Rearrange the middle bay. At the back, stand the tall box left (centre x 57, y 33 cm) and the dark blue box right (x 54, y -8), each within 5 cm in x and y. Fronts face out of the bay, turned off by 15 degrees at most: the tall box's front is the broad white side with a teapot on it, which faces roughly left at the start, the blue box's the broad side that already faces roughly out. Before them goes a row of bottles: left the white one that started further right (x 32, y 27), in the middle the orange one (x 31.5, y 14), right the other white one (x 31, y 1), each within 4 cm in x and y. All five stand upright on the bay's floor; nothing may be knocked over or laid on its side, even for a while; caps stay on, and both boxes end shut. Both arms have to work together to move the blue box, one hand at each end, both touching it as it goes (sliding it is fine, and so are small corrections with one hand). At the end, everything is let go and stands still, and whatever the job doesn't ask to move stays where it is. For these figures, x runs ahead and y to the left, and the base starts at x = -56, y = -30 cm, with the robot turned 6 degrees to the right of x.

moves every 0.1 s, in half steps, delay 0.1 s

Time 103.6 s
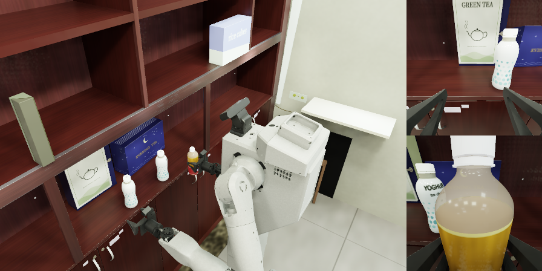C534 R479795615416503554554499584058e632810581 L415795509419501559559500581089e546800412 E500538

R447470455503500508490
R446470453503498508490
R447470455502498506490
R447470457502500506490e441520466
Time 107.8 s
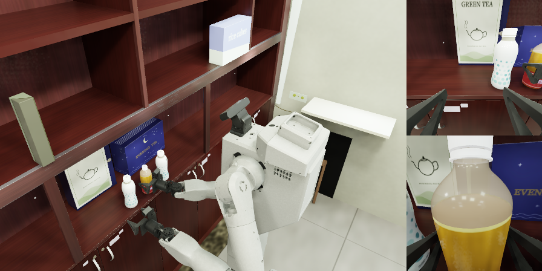C534 R414801582409499541541500591089e570817570 L415795509419501559559500581089e547800413 E500538

hold
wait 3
R525496490
R549496476
R565500470
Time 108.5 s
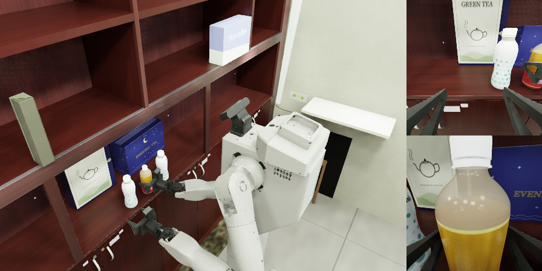C534 R415799581409497541541501591089e572817570 L415795509419501559559500581089e547800413 E500538

R568512468
R569508472
R568502475
R561498478
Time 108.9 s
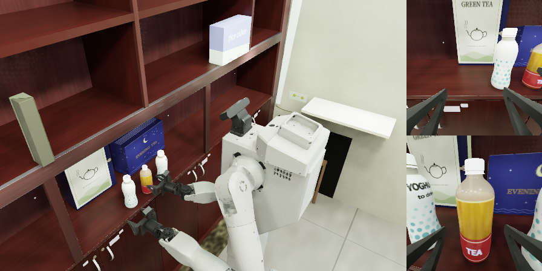C534 R428799575409498541541501591089e583819568 L415795509419501559559500581089e547800413 E500538

R551502478
R541500482e540502480
R526502491e526502481
R523504491
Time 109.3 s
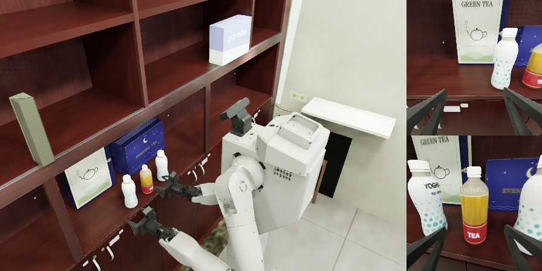C534 R437798571409498541541500591089e591820567 L415795509419501559559500581089e547800413 E500538

R522500489
R515498494e509500513 Le500500500
R514500495
R514502495
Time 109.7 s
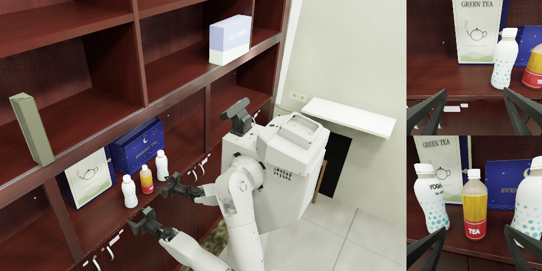C534 R440797569409498541541501591089e594820566 L415795509419501559559500581089e547800413 E500538

R508500501e505500511 Le500500500
R510498497
R514500495
R510500500e506500508 Le500500500
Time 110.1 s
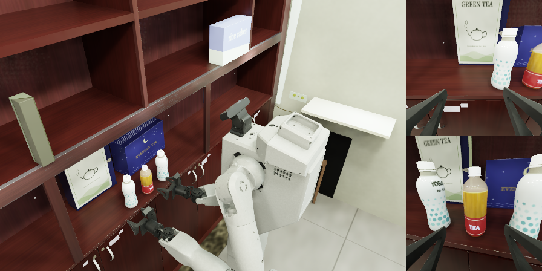C534 R442798568409498541541501591089e596820568 L415795509419501559559500581089e547800413 E500538

R510500497e508500501
R508502497e503498515 Le500500500
R508502497
R506502498
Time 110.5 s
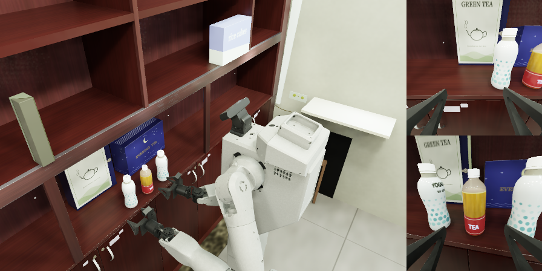C534 R444798567409499541541501591089e597820569 L415795509419501559559500581089e547800413 E500538

R502498503
hold
hold
hold
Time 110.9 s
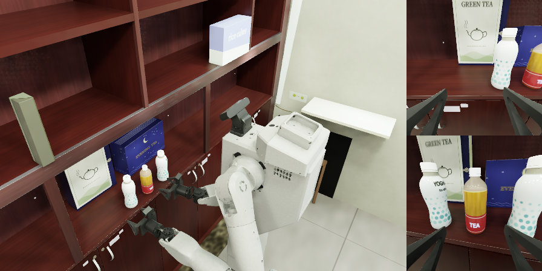C534 R444798567409499541541501591089e597820570 L415795509419501559559500581089e547800413 E500538

hold
hold
hold
hold
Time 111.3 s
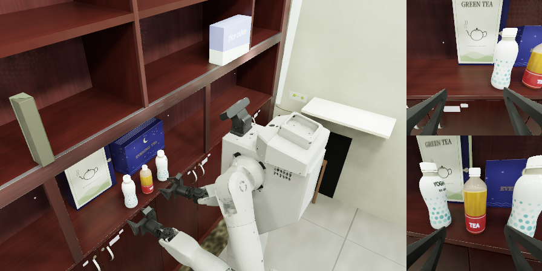C534 R444798567409499541541501591089e597819570 L415795509419501559559500581089e547800413 E500538

hold
hold
hold
hold
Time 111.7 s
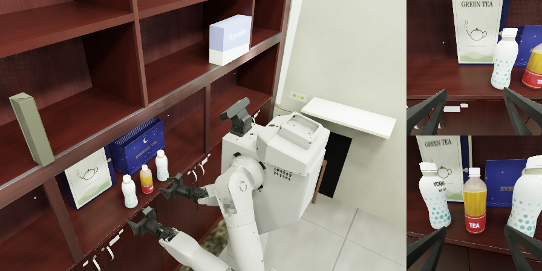C534 R444798567409499541541501591089e597819570 L415795509419501559559500581089e547800413 E500538

hold
hold
hold
hold
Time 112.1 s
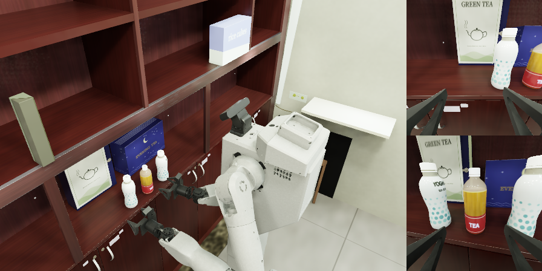C534 R444798567409499541541501591089e597819570 L415795509419501559559500581089e547800413 E500538

done
